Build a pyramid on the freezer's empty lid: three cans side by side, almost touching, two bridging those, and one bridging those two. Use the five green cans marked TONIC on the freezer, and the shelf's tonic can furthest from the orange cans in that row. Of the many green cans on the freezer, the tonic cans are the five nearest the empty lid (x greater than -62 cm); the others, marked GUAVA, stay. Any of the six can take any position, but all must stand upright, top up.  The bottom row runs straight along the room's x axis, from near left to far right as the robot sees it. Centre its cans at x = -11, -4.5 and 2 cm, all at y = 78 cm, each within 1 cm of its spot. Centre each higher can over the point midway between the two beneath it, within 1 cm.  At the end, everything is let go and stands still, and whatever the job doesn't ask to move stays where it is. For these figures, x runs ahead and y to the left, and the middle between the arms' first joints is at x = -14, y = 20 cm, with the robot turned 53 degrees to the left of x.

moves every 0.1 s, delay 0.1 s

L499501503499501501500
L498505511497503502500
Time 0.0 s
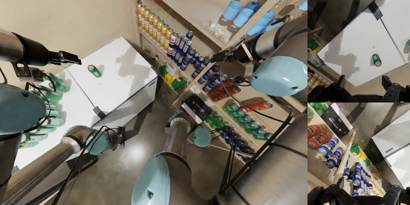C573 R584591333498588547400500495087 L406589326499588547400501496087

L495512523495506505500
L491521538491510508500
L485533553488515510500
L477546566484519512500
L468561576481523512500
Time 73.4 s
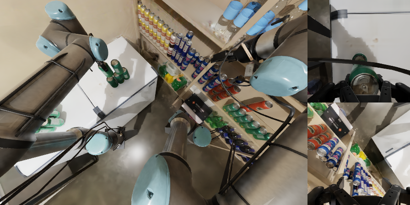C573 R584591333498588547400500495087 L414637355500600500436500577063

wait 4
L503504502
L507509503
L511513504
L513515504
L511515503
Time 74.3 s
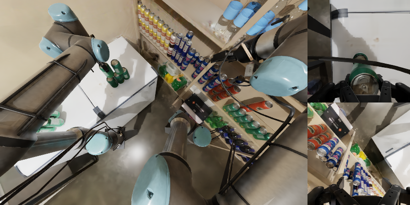C573 R584591333498588547400500495087 L415639355500600500436500577063

L507514502
L505512501
L503510501
L502507500500500500524
L501505500500500500524
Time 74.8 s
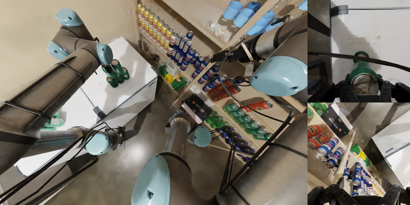C573 R584591333498588547400500495087 L417643356500600500436500577063

L501503500500500500524
L501502500500500500524
L501501501500500500524
L501501500500500500509
hold
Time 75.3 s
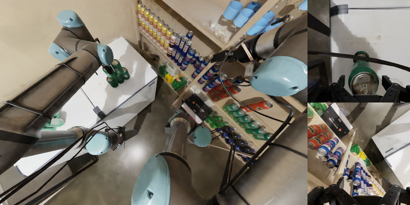C573 R584591333498588547400500495087 L417643356500600500436500577087

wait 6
L500494500
L500488500
L500482500
L500476501
L500479501
L500478501
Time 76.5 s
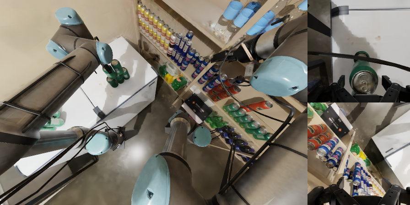C573 R584591333498588547400500495087 L418641356500600499436500577087

L500477501
L500475500
L500474500
L500478500
L500484500
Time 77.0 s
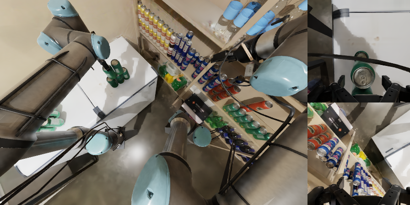C573 R584591333498588547400500495087 L418635356500600499436500577087

L500489500
L500493500
L500495500
L500497501
hold
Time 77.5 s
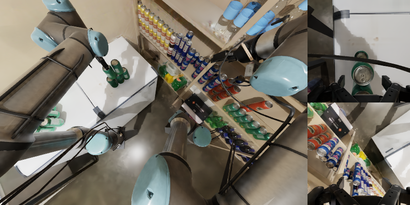C573 R584591333498588547400500495087 L418631356500600500436500577087

hold
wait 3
L491499499500499500500
L467495496500495500500
L434489490500490500500
L399482480500484500500
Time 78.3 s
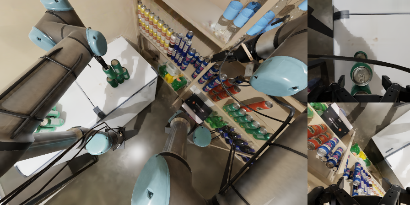C573 R584591333498588547400500495087 L415631356500600500435500576087

L371477467500479500500
L393480470500483500500
L386479458500481500500
L389478450500481500500
L394479446500482500500
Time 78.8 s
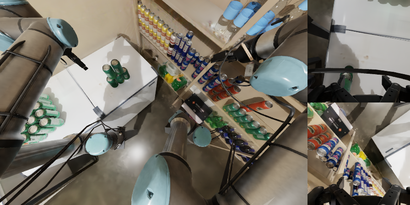C573 R584591333498588547400500495087 L383625348500600500422500563087

L412482451500484500500
L440487464500489500500
L464492477500493500500
L481496487500497500500
L491498493
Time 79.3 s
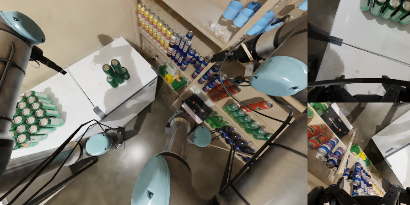C573 R584591333498588547400500495087 L359620336500600500414500551087

L496499496
L498499498
hold
hold
hold
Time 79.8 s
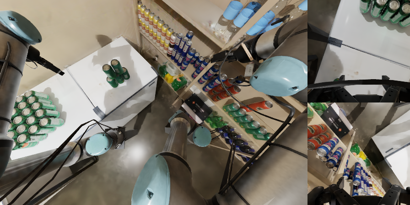C573 R584591333498588547400500495087 L358620335500600500414500550087

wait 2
R502500499
R507501498500501500500
R516503495499503500500
R527505490499504500500
R538508485498506499500
R548510479497508499500
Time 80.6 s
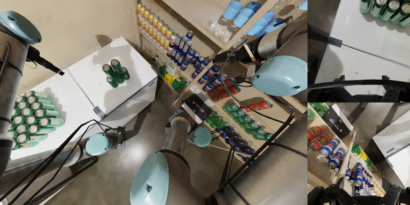C573 R587591332499589546400501497087 L358620335500600500414500550087

R557512473497510499500
R564514466496512500500
R569515459496513500500
R573517451496515501500
R574517444497516501500
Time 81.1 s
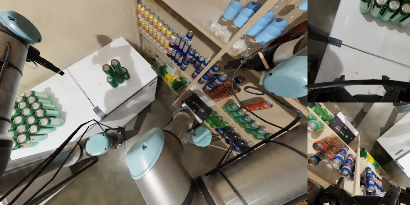C573 R604595323505590543400501508087 L358620335500600500414500550087

R573518436498517502500
R570518430498518502500
R566518424499518502500
R561518419499519502500
R554518416500519502500
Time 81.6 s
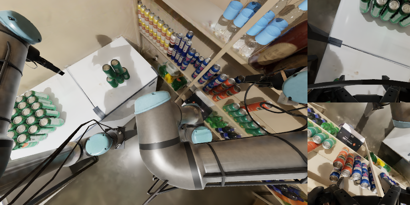C573 R626600304510592539403500525087 L358620335500600500414500550087

R548518414501520501500
R540517413502520501500
R534516413503520500500
R527515415504520499500
R521514418504520499500
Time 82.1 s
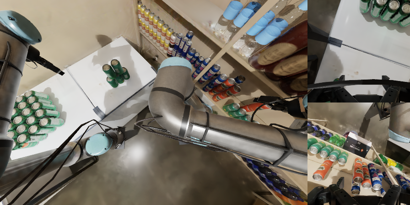C573 R640605278517591537410499544087 L358620335500600500414500550087

R515513421504519498500
R511512426504519497500
R507510431504518497500
R503509437503517496500
R501508443503515496500
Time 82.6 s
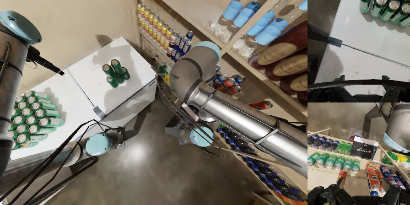C573 R645609255526589536421498561087 L358620335500600500414500550087

R499507449502514496500
R498506456502512496500
R497505463502510497500
R497504471501508497500
R498503480501506498500
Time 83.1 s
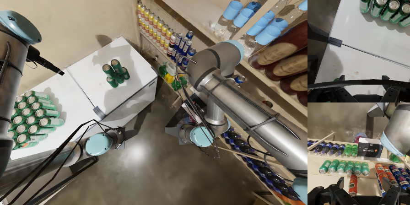C573 R645611240535587534430500572087 L358620335500600500414500550087

R498502487501504498500
R499501493
R499501497
hold
hold
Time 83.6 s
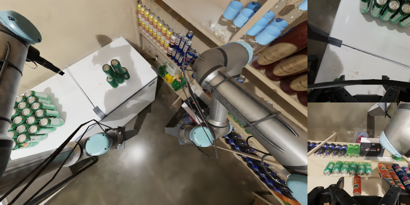C573 R644611236538586533433500574087 L358620335500600500414500550087

hold
hold
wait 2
R502499498
R505497493500498500500
R512495485500496500500
